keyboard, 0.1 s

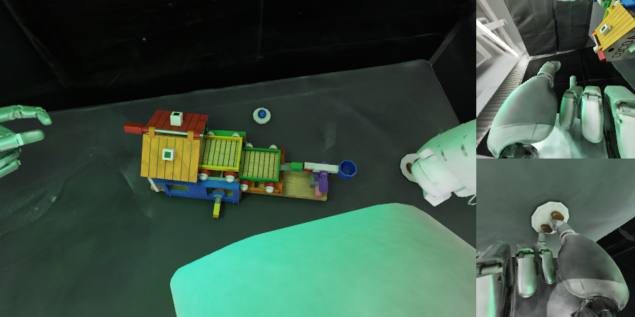R 446 784 339, -11 99 12, -99 -10 -14, 23, tips -46 -78 198, -43 -108 197, -25 -78 97, -5 -81 92, 14 -86 82. L -304 487 270, 98 13 16, -20 56 81, 39, tips -49 71 197, -48 118 197, -27 76 99, -5 78 94, 13 84 84. Camera 799, 0 91 42, 100 0 0

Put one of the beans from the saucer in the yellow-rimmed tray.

R> d1 f1 w1 x6 thumb 1 -2 -1
